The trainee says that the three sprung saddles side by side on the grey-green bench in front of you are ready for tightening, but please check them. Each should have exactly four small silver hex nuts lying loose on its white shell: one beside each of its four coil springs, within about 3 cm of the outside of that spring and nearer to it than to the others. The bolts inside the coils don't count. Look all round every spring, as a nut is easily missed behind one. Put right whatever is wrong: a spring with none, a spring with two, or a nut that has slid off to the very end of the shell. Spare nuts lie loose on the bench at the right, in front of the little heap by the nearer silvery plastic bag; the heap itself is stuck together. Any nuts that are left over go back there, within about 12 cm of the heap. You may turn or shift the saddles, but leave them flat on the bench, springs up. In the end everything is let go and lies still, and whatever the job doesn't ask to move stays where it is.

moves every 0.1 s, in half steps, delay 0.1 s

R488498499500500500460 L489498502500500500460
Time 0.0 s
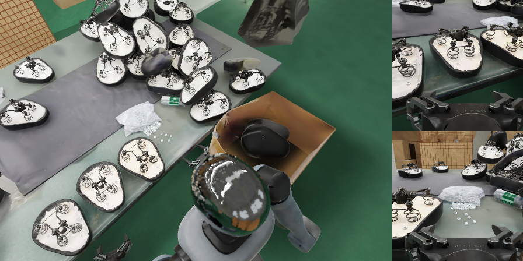C557 R492776397429531563566499575103e608749286 L411773291468558575591497541104e512739189

R475496496498500499460 L477496500500500500460
R449490494494500498460e499522552 L456494502498502499460e427498467
R433484492492500497460e491532571 L440492503497502498460e400496460
R410474487488496493462 L416492502491504496462
R398476486478496489475 L399490504489506494475
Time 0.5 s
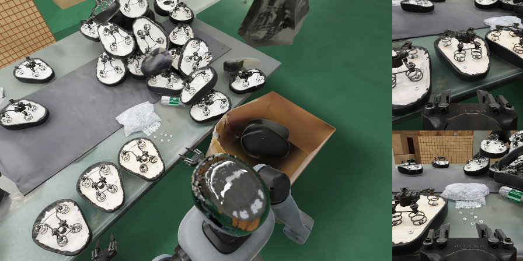C557 R481776396431538562567501574042e606754298 L401772292470560574592497540043e496737184

R409468491482496491490e467540670 L389490501485508494489
R428470493485498494500e522494762 L392498494480508490500e295350450
R451488495488496486500e513468758 L388498493474510488500e303342489
R452492494486496485500e477466703 L385498493472512487500
R457488500490496487500e452470647 L380494492470512487500
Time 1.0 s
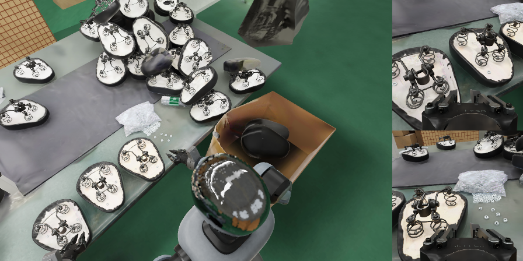C557 R462772393435556551567509574025e596758340 L371768294485575565595494530025e442705177

R456486499489496492500 L379494491468512483500e349364587
R457490500486498489500 L384492495469514484500
R453488499482498487500e427468597 L386496492469510484500
R450484503482498487500e419460594 L391496488470508487500
R449484504480500487500 L392486491474508491500
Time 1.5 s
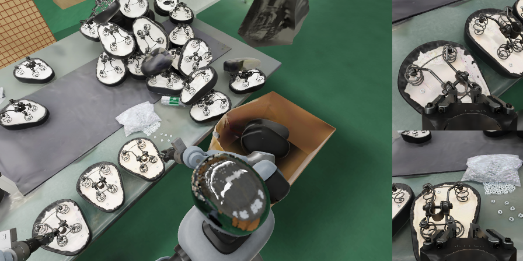C557 R452770391440569540566514574025e581752365 L348766295504589545597486519025e411680199

R444486501476498485500 L410492490480506493500
R440486500475498484500e404448568 L425498483484502495500
R438486506472500481500e399440564 L456502485491500498500
R435486503470500480500 L478502489
R429486504467500478500 L496504492
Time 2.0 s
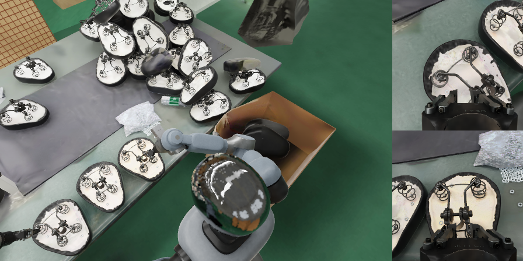C557 R438767388452586518567522571025e557740382 L332763294511594534597483515025e399671224

R426488499464498475500e397386560 L501502496e501484508
R438486516474500481500e415400543 L500502497e500480510
R448488516481502486500
R474500505489502492500
R491500508
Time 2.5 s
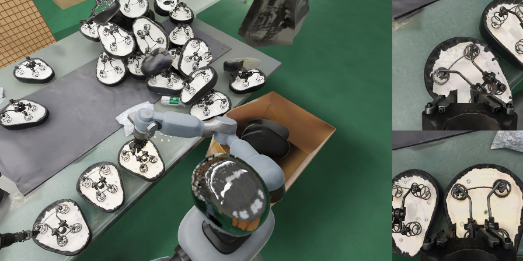C557 R423764387466594494570529565025e535720391 L332764293511594533597483516025e399669225

R500502503e501490506
hold
hold
hold
hold
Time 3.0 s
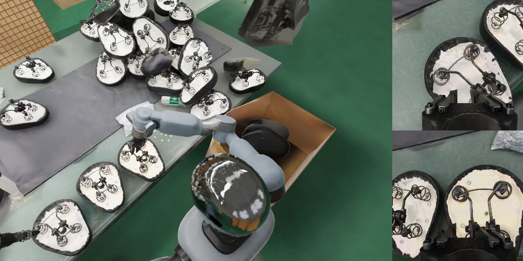C557 R422764387467594494570529565025e535718392 L332764293511594533597483516025e399669225

R507502510501502498500
R514506521
R530510543504506495500e529468524
R542512557505508494500e537458531
R558516586510514490500
R568524596510518487500
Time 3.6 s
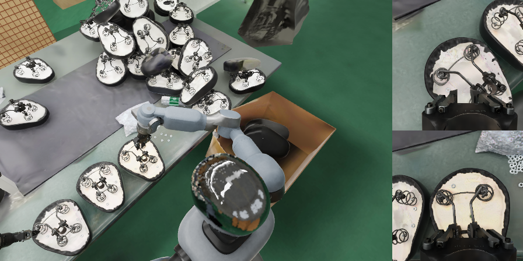C557 R429766397470595498575525562025e540713396 L332764293511594533597483516025e399669225

R573538600511520486500
R571546601511520486500e535470517
R564570588509520484500e525474514
R557582588512520484500
R537594561508518486500
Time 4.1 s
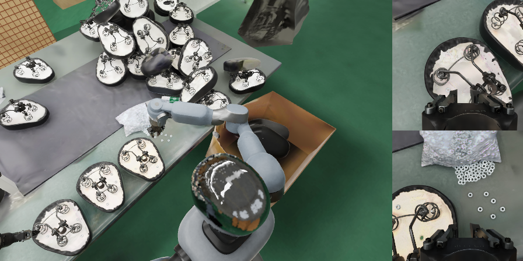C557 R447781425485598514588507548025e547709399 L332764293511594533597483516025e399669225

R523604542507516488500
R509586522504510491500e472500494
R504568511502508494500e476488499
R501538516502504497500
R500530510
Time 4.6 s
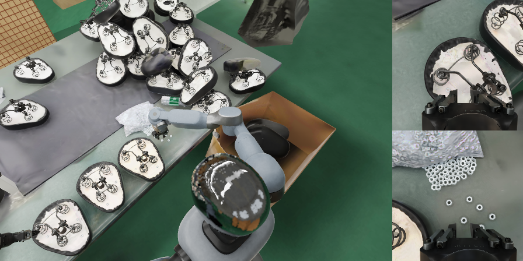C557 R450799431492598518592500539025e543711398 L332764293511594533597483516025e399669225

R499518504
R502510497e496492502
R498502496e498490503
hold
hold
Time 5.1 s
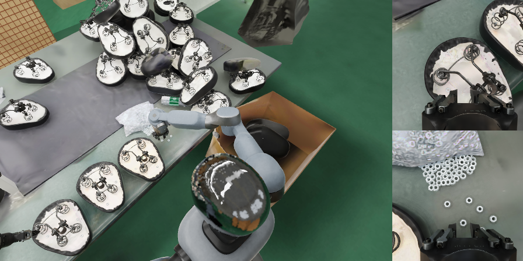C557 R450802432493598518592500539025e541710397 L332764293511594533597483516025e399669225

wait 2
R500504500
R502508501
R502512501
R503514500e495486504
R501516498e492482504
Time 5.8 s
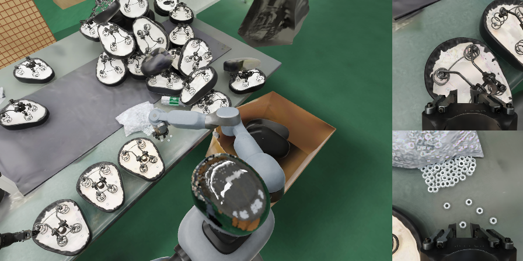C557 R450804432492598518592500539025e541710397 L332764293511594533597483516025e399669225

R501510506
R499508502
R500510500
R502514497
R505516494
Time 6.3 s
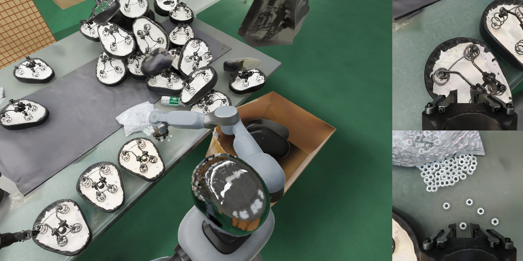C557 R450806433492598518592500539025e540708398 L332764293511594533597483516025e399669225

R506514492e499490502
R500500500
hold
hold
hold
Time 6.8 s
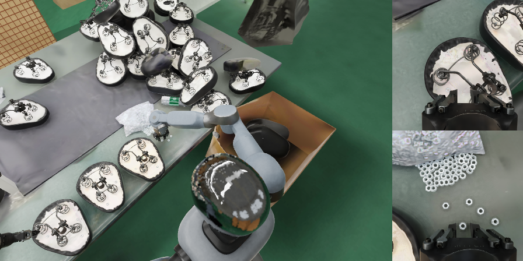C557 R450807433493598518592500539025e540707398 L332764293511594533597483516025e399669225

R501502498500500500482
R501502498500500500482
R500500497500500500489
hold
hold
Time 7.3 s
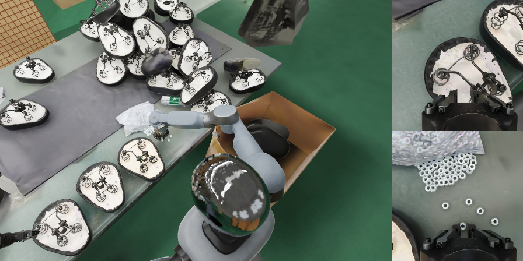C557 R450807433493598518592500539012e541706399 L332764293511594533597483516025e399669225

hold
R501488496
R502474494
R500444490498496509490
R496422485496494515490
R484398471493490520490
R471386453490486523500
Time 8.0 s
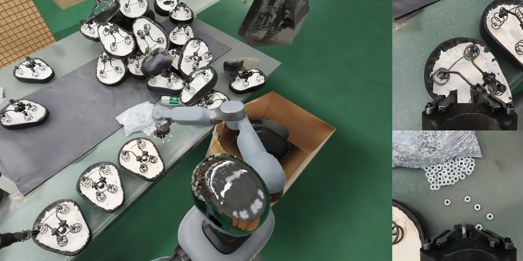C557 R450793429485598514590508542000e548702401 L332764293511594533597483516025e399669225

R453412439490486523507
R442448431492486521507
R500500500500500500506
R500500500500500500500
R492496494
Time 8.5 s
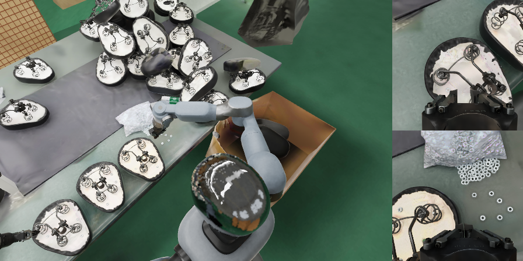C557 R445782422474596509586519547003e553698402 L332764293511594533597483516025e399669225

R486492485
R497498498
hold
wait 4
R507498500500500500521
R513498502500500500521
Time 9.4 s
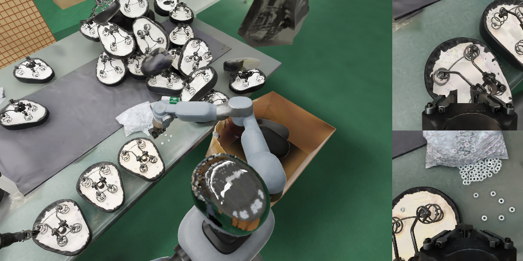C557 R443781420472596508585521548006e553699402 L332764293511594533597483516025e399669225

R520522513502500497514
R524546518502500494500
R530572520508502483500
R532582524512502474500
R520570513511500476500
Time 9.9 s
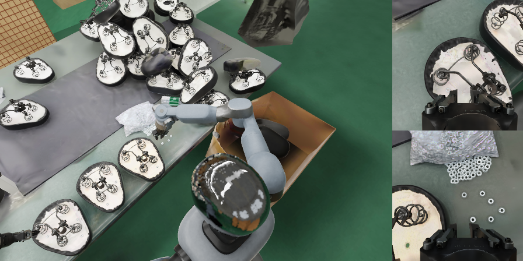C557 R449793423482598513587509549023e552701402 L332764293511594533597483516025e399669225

R518554519510502480500
R511538516506502489500
R507530510
R506518509
R505508504
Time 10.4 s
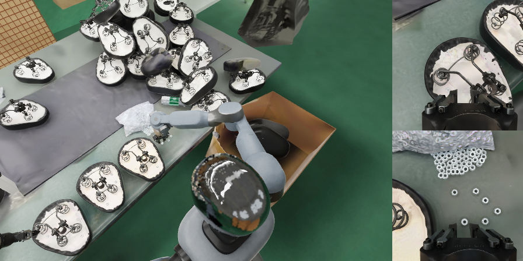C557 R451802426491598517587500549023e544704400 L332764293511594533597483516025e399669225

hold
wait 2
R502506504
R502510504
R502512504
R500512503
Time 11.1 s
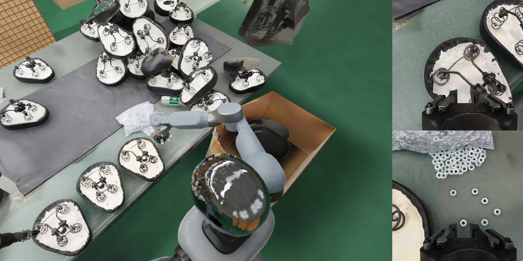C557 R451803426491598517587500549023e544705400 L332764293511594533597483516025e399669225

R499512504e493488502
R499514504e493486502
R501508508
R501508506
R502510501
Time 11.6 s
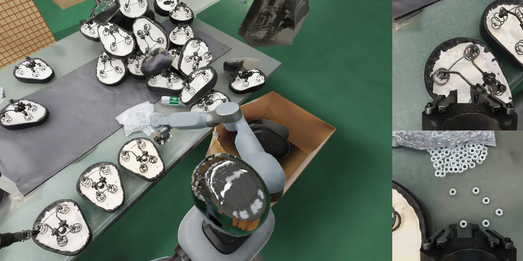C557 R451806427491598517587500549023e543704400 L332764293511594533597483516025e399669225

R504512498
R505512496e500490503
R500500500
R500500500
hold
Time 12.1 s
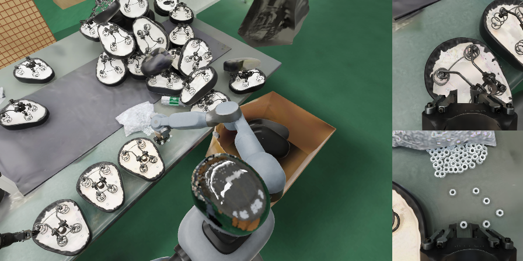C557 R451807427490598517587500549023e542703400 L332764293511594533597483516025e399669225

hold
R502502501500500500483
R502500501500500500483
R500500500500500500490
hold
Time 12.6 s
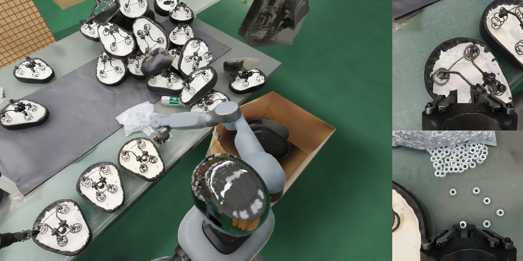C557 R451807427491598517587500549012e542702400 L332764293511594533597483516025e399669225

hold
hold
R503486500
R504474498
R502444494498500506490
R500422490496498512490
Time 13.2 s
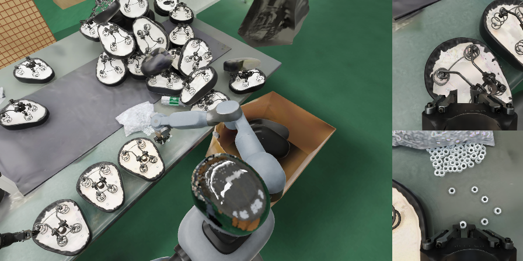C557 R452802425490598516587501549012e545700401 L332764293511594533597483516025e399669225

R487396480493496520490
R475384466489494524490
R453412457489492524490
R437446450490494520490e501512498
R434496445490494517490e483536492
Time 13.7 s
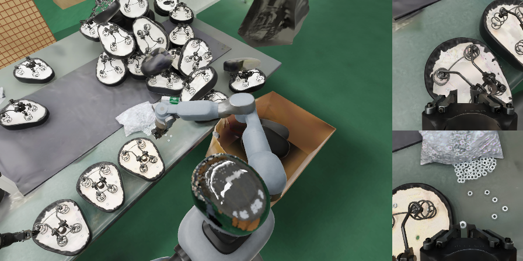C557 R444781418472596507583521551012e554695403 L332764293511594533597483516025e399669225

R430528450490494517490
R453546469492498511490
R467542488496500509490
R481532498
R488526499
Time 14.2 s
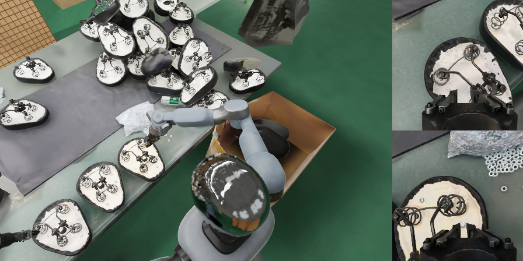C557 R432788410462592501579532552012e550702401 L332764293511594533597483516025e399669225

R489518502
R493516502
R498510503
R500504503
hold
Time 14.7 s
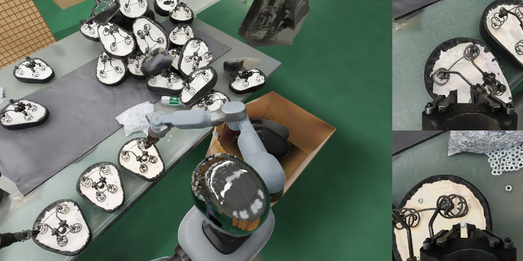C557 R430792410462592501579533552012e548704401 L332764293511594533597483516025e399669225

hold
R499500502499500502514 L508494506
R499500502499500502513 L513486512
R508490503500500500510 L534488531502502501500
R515478504 L551494546
R531456498 L581498571504508501500e509482484
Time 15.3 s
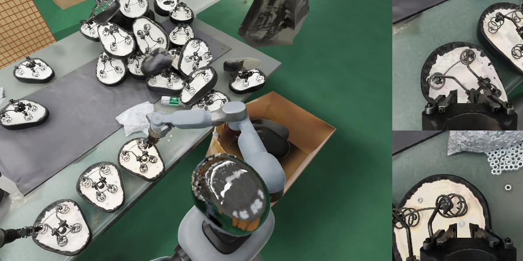C557 R432791410462592500579533552023e550703401 L336762298510594533597484516025e400667223

R542438494 L600496590507510500500e509472492
R570428490 L607500591504508501500
R593424483 L609500592504508501500
R608430479502500501540 L608502589504510501500
R608434474500498503540 L607502588503510502500
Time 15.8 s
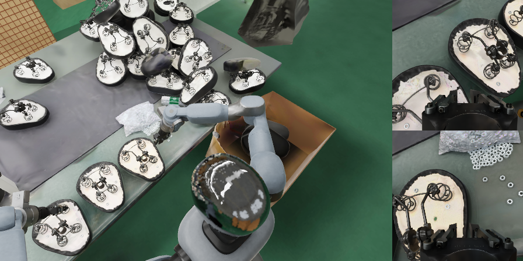C557 R450777408462592500580533551029e569696402 L358761320510592538598485511025e401661223

R610442473500498503540 L607502588504510501500e498470539
R615444477502498501540 L607502588504510501500
R612448474500498500538 L603504585505510504500
R608448476502498501525 L606504585506510502500
R584460481502498501510 L608504586506510499500e501466571
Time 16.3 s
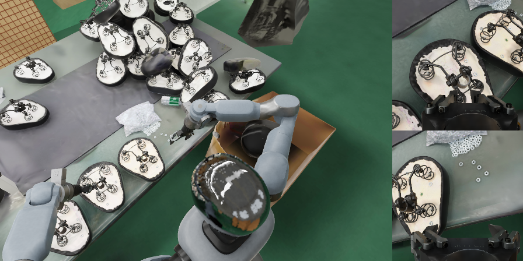C557 R480763403462592500579533551097e598689396 L383761344509590542599488503025e401655234

R561470486 L605504587506510502500e506456585
R529484492 L599502585505508504500
R507492500 L600502583506508502500
R498496499 L603504585506510502500
R498496499 L603504585504510501500e523474600
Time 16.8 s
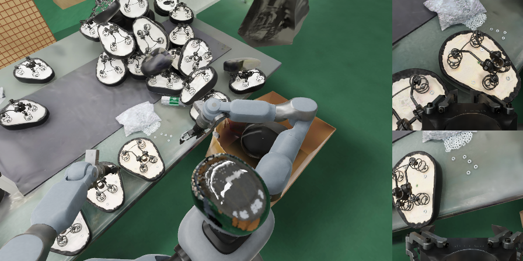C557 R491759401461592500579533551102e610686389 L408761368510588547600491496025e402649254

R497496500 L601502586506508502500e529474604
R499496502 L592502584506508505500
R499496502 L596504585505508504500
R499496502 L598506589504508501500
R499496502 L594514591506506502500
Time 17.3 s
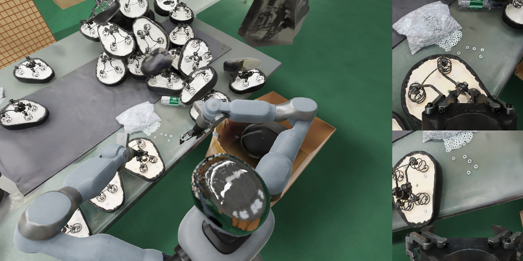C557 R491759400461592500579533552102e610686389 L437761393512585551599494487025e410648282

R499496502 L587524591506506502500
R499496502 L577552583506506502500
L560574580506504502500
L542600567503506502500
L525608564505506504500e509622554
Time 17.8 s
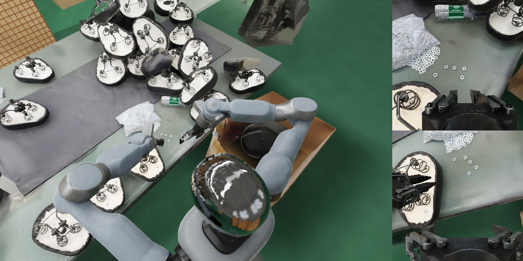C557 R491758401461592500579533552102e610686389 L455774413513583554598497482025e418658302

L512610557505504504500e504632538
L511606556503502500500
L509576547
L498554539503500502500e516574515
L494538528e506564502
